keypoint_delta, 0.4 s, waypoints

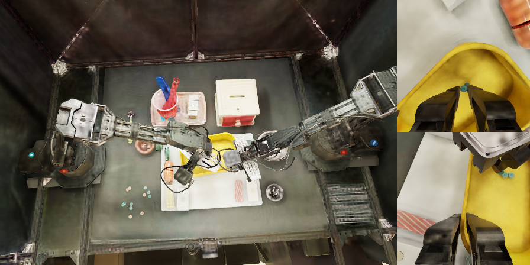R 105 925 220, -53 83 -16, -32 -2 95, 5. L 0 935 251, -3 100 1, -83 -3 55, 10. Camera 976, -1 93 36, 100 1 0

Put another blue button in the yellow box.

R500500500498500505502500495 L502512502507500494491500506
